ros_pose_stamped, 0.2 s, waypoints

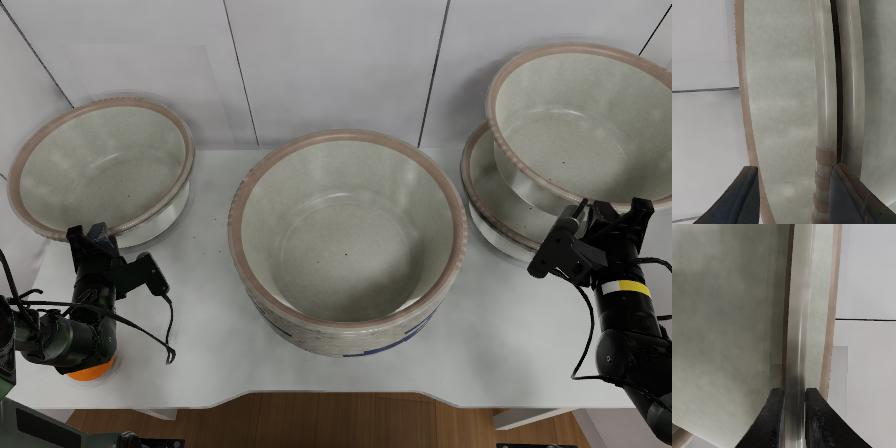R 335 -368 288, 96 -22 -19, 18 -4 98, 7. L 348 417 163, 91 32 -26, -25 -9 -96, 30. Camera -5 -2 804, 51 2 -86, 2 -100 -1
right_pose: {position: {x: 0.3351, y: -0.3681, z: 0.2876}, orientation: {x: 0.603, y: 0.479, z: 0.396, w: 0.500}}
right_gripper: {position: 0.0073}
left_pose: {position: {x: 0.3482, y: 0.4166, z: 0.1634}, orientation: {x: -0.649, y: 0.459, z: -0.349, w: 0.496}}
left_gripper: {position: 0.0298}

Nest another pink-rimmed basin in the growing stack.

right_pose: {position: {x: 0.3350, y: -0.3669, z: 0.3109}, orientation: {x: 0.590, y: 0.472, z: 0.408, w: 0.513}}
right_gripper: {position: 0.0000}
left_pose: {position: {x: 0.3436, y: 0.4153, z: 0.1488}, orientation: {x: -0.664, y: 0.468, z: -0.335, w: 0.477}}
